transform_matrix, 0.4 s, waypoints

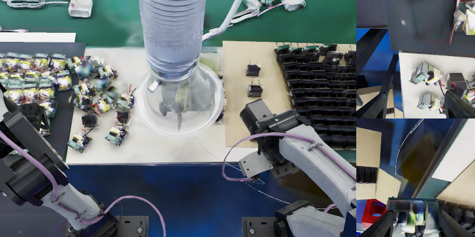R 164 -222 87, 6 -38 -92, 95 31 -7, 43. L 221 396 110, -4 -24 -97, 100 6 -5, 55. Camera -86 44 909, 41 0 -91, 1 -100 0
right matrix: -0.314 0.947 0.059 0.164 0.872 0.313 -0.376 -0.222 -0.375 -0.066 -0.925 0.087; gripper: 0.043
left matrix: -0.075 0.997 -0.035 0.221 0.969 0.065 -0.237 0.396 -0.234 -0.052 -0.971 0.110; gripper: 0.055

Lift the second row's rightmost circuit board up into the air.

right matrix: -0.030 1.000 -0.006 0.262 0.904 0.024 -0.427 -0.228 -0.427 -0.018 -0.904 0.078; gripper: 0.032
left matrix: -0.172 0.985 0.035 0.290 0.934 0.174 -0.312 0.457 -0.313 -0.021 -0.949 0.072; gripper: 0.054
